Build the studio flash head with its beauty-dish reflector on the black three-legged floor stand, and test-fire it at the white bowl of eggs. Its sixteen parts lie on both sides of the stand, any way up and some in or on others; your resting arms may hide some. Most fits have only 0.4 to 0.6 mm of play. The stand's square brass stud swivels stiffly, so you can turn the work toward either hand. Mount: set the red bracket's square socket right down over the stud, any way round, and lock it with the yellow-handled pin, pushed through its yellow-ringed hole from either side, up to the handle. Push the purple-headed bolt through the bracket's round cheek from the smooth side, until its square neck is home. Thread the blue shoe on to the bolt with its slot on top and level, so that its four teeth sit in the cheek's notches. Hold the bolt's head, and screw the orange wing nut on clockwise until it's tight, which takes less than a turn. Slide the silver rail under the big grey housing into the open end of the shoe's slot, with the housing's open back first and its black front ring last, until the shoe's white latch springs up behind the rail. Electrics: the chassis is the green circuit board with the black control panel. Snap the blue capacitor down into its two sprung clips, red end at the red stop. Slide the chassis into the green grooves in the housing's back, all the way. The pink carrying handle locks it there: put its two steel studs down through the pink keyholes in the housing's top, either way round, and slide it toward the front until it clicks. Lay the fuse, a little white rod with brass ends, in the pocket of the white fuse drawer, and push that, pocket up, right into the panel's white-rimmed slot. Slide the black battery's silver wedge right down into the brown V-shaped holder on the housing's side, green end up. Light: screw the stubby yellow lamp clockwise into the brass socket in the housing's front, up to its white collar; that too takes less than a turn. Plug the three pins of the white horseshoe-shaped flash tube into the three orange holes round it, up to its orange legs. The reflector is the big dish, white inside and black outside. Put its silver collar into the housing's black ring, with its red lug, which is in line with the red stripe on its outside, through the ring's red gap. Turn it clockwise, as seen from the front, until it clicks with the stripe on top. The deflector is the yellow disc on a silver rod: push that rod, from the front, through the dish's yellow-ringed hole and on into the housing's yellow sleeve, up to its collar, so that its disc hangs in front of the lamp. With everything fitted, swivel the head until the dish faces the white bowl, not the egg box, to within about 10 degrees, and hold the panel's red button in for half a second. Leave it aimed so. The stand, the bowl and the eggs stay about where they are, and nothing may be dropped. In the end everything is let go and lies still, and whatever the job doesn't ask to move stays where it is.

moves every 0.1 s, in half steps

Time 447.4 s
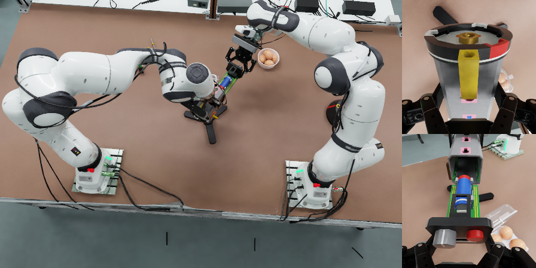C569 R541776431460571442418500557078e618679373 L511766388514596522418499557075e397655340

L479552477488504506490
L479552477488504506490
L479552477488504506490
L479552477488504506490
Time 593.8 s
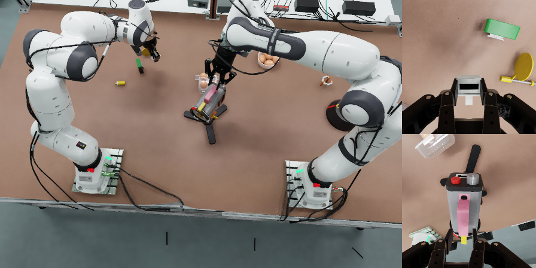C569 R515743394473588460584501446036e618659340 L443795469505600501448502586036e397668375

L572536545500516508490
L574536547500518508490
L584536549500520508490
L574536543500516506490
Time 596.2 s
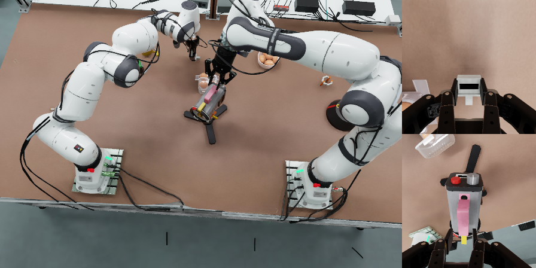C569 R515743394473588460584501446036e618659340 L493813483504600498508502600036e420707395

L503550514
L505552516
L505552516
L505554518504498504490
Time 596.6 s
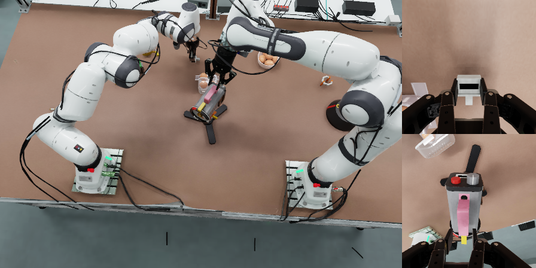C569 R515743394473588460584501446036e618659340 L492815483504600497508502600036e420708395

L507552518506498504490
L507546518506498504490
L507542518506498502490
L507538518506498502490
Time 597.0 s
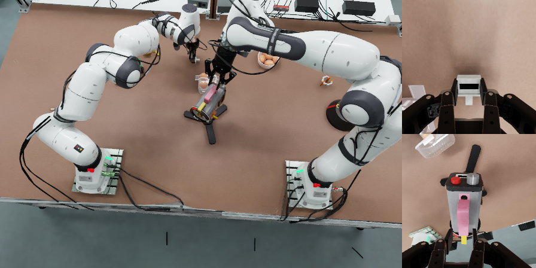C569 R515743394473588460584501446036e618659340 L492817483503600497508502600036e420710396

L507536518506498502490
L505536516
L506534512
L506526508
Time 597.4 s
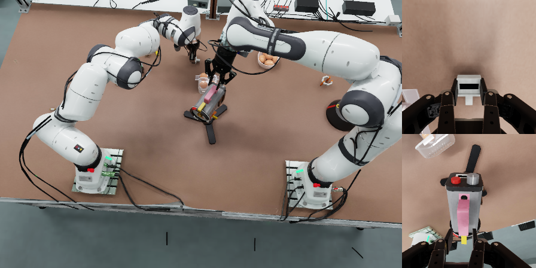C569 R515743394473588460584501446036e618659340 L493820485503600500509500600036e421712396

L504516506
L500504504
hold
L496498498
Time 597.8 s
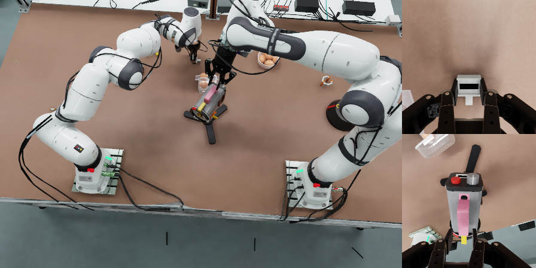C569 R515743394473588460584501446036e618659340 L494822486503600501508499600036e421714397

L496498496
L496498496
L496498496
L496498496
L496498496
L496498496
L496498494
L498498494
L498498494
L498498494
L498498496
L496498496
L496498496
L496498496
L496498496498502502524
L498498496498502502524
L498498498500500500524
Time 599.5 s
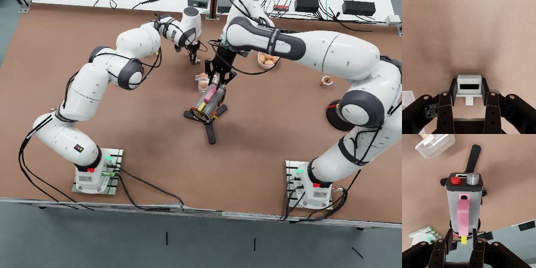C569 R515743394473588460584501446036e618659340 L493822485502600499507500600047e421714397

L500498500500500500519
L502496502502500500506
L502496504
L502496504
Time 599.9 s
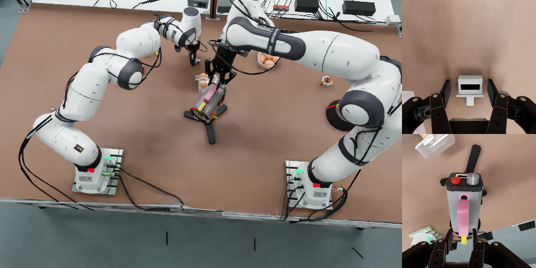C569 R515743394473588460584501446036e618659340 L493822485502600499508501600060e421714397

L502498504
hold
hold
hold
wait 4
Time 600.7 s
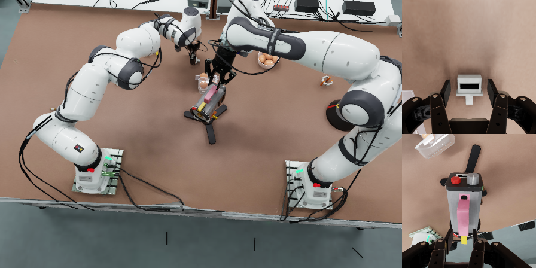C569 R515743394473588460584501446036e618659340 L493821485502600500508500600060e421714397

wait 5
L498480500
L498458500
L488434496500510500493
L478418491500522502493
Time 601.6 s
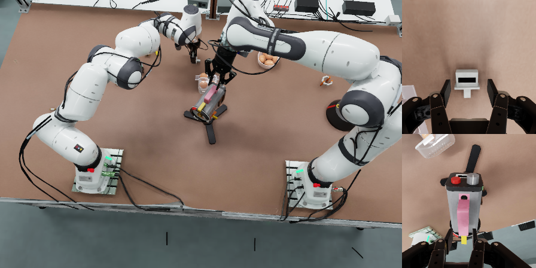C569 R515743394473588460584501446036e618659340 L494817486503600502509498600056e420711396

L449422476498530502493
L424430463496534502500
L408442454494534502500
L402454450494532500500
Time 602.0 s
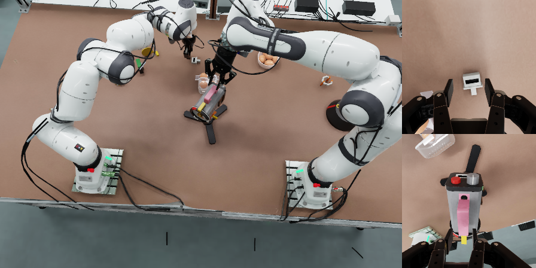C569 R515743394473588460584501446036e618659340 L485807484501600502524498597052e416699393

L404462444496530500500
L406468442496528498500
L432476451498522498500
L432476451498520498500
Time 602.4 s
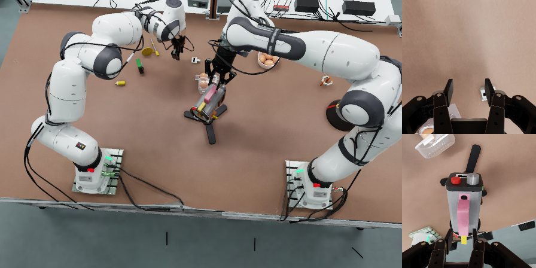C569 R515743394473588460584501446036e618659340 L472803479500600501535499594052e408686390

L430476453498520498500
L422476451498522496500
L438478462498518496500
L432478461500516496500
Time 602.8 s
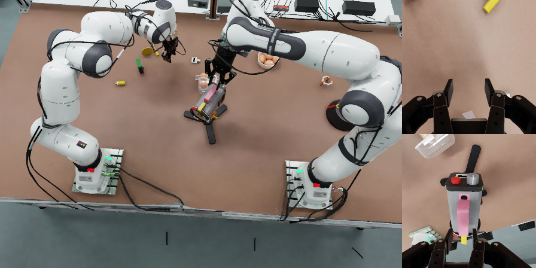C569 R515743394473588460584501446036e618659340 L461802474500600500543500590052e402679386

L430476459500518496500
L424476455500520496500
L440478462498516496500
L438476462498514496500
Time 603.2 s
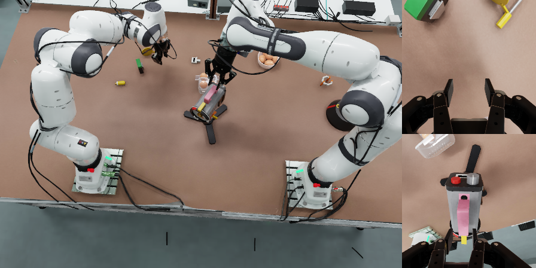C569 R515743394473588460584501446036e618659340 L450800469499600500550500587052e397672381

L436478461500514496500
L428478459500516494500
L445480466500514494500
L440478464500514494500
